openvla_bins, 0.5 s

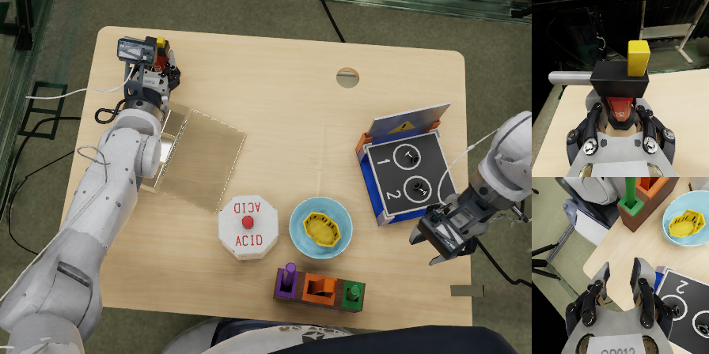R 273 128 910, -49 69 53, -55 -72 42, 36. L -210 -251 1080, 14 -86 48, 99 16 -1, 34. Camera 1030, 0 -29 -96

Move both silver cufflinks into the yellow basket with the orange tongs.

128 128 128 128 128 128 72 128 127 127 129 128 127 0
